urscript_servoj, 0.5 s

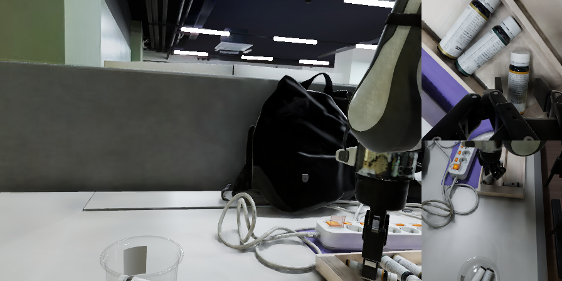R joints -4 23 4 -146 -1 170 -47, 446 -3 30, 1 1 -100, -73 69 -1, 43. Camera 36 378 292, 97 -20 -11, -19 -98 5
servoj([-0.0785, 0.3985, 0.0692, -2.5447, -0.0134, 2.9664, -0.8188])
rq_move(131)

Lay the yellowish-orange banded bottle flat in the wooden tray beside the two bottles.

servoj([-0.1066, 0.0699, 0.1051, -2.5901, 0.0445, 2.6743, -0.8542])
rq_move(7)
